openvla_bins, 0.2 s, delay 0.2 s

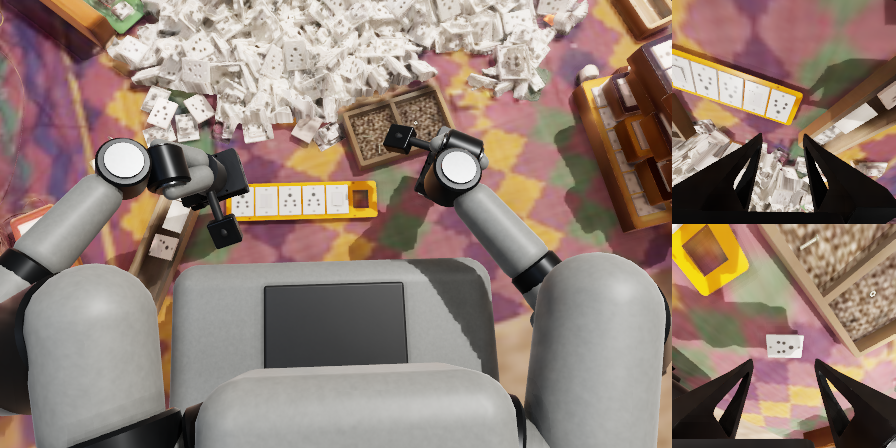R 181 -83 921, -2 22 97, 40 -89 21, 74. L -186 -59 879, 8 12 99, -95 32 4, 50. Camera 939, 3 -21 -98

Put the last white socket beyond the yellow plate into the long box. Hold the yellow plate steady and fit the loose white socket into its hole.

128 128 128 128 128 128 211 152 108 134 152 123 175 154
